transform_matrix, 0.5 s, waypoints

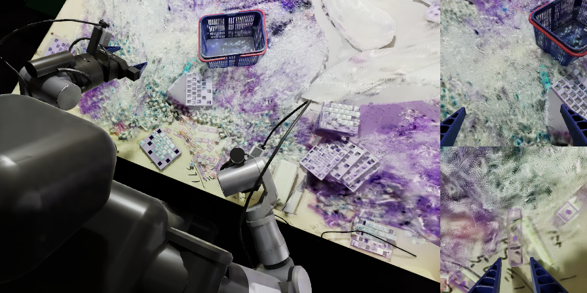R 235 -256 34, 17 -3 -99, -18 -98 0, 32. L 438 212 220, 81 -14 -57, -16 -99 2, 103. Camera 125 -218 925, 20 9 -98, 38 -93 0
right matrix: 0.970 -0.176 0.170 0.235 -0.174 -0.984 -0.030 -0.256 0.172 -0.001 -0.985 0.034; gripper: 0.032
left matrix: 0.565 -0.164 0.808 0.438 -0.081 -0.986 -0.143 0.212 0.821 0.016 -0.571 0.220; gripper: 0.103

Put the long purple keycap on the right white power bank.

right matrix: 0.970 -0.177 0.169 0.235 -0.174 -0.984 -0.033 -0.255 0.172 0.003 -0.985 0.015; gripper: 0.030
